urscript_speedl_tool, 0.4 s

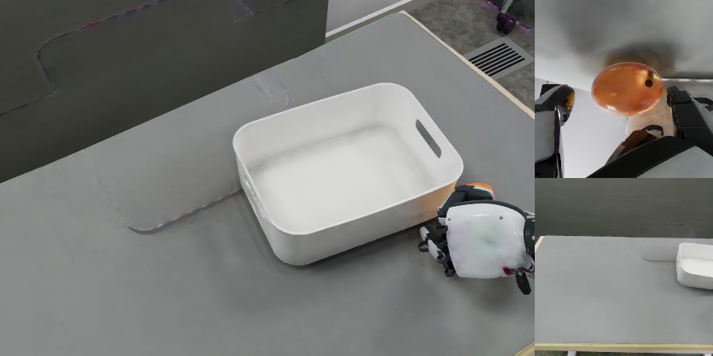R 269 726 517, 3 56 83, -99 12 -5, 95, tips 38 8 149, 41 131 158, 11 69 89, -8 71 85, -27 74 81. Camera 764, 0 77 63, 100 0 0

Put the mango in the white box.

speedl(in_tool([0.005, -0.001, 0.009, 0.00, 0.01, 0.00]), a=5)
rq_move(147)
set_thumb([-0.006, 0.044, 0.008])
set_index([-0.007, -0.032, 0.003])
set_middle([0.000, 0.000, 0.000])
set_ring([0.000, 0.000, 0.000])
set_little([0.000, 0.000, 0.000])
